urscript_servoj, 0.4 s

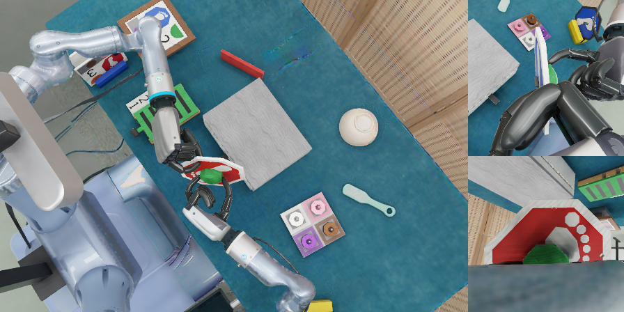R joints 53 -69 15 -71 -159 81 -50, 320 -41 288, 61 61 -50, -75 65 -12, 49, tips -24 85 125, -41 123 148, -39 76 93, -50 75 74, -64 75 60. L joints -51 -93 -68 -49 14 -97 165, 323 -1 330, 20 -67 -72, -71 -60 36, 6, tips 8 98 112, 33 102 143, 30 71 85, 43 79 70, 57 75 56. Camera 304 -154 1217, 10 14 -99, 82 -58 0
servoj([0.9250, -1.2082, 0.2697, -1.2416, -2.7738, 1.4219, -0.8664]) # right
rq_move(137) # right
set_thumb([-0.024, 0.085, 0.125]) # right
set_index([-0.041, 0.123, 0.148]) # right
set_middle([-0.039, 0.076, 0.093]) # right
set_ring([-0.050, 0.075, 0.074]) # right
set_little([-0.064, 0.075, 0.060]) # right
servoj([-0.8963, -1.6268, -1.1954, -0.8524, 0.2440, -1.6935, 2.8752]) # left
rq_move(240) # left
set_thumb([0.008, 0.098, 0.112]) # left
set_index([0.033, 0.102, 0.143]) # left
set_middle([0.030, 0.071, 0.085]) # left
set_ring([0.043, 0.079, 0.070]) # left
set_little([0.057, 0.075, 0.056]) # left

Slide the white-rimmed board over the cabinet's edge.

servoj([0.9196, -1.2071, 0.2630, -1.2638, -2.7717, 1.4057, -0.8813]) # right
rq_move(184) # right
set_thumb([-0.024, 0.085, 0.126]) # right
servoj([-0.8985, -1.6272, -1.1969, -0.8487, 0.2457, -1.6973, 2.8737]) # left
rq_move(255) # left
